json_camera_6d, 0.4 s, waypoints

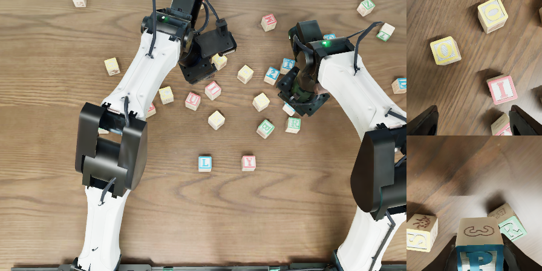R 215 -73 907, -3 29 96, 71 68 -18, 30. L 5 -166 901, 36 10 93, 38 89 -24, 55. Camera 900, 3 -32 -95
{"right": {"position": [0.215, -0.073, 0.907], "rotation": [0.703, -0.674, 0.225, 0.710, 0.681, -0.179], "gripper": 0.030}, "left": {"position": [0.005, -0.166, 0.901], "rotation": [0.850, -0.444, -0.283, 0.384, 0.890, -0.244], "gripper": 0.055}}

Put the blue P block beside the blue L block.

{"right": {"position": [0.088, -0.046, 0.862], "rotation": [0.352, -0.903, 0.246, 0.932, 0.364, 0.000], "gripper": 0.015}, "left": {"position": [-0.089, -0.221, 0.933], "rotation": [0.812, -0.549, -0.197, 0.517, 0.834, -0.193], "gripper": 0.055}}
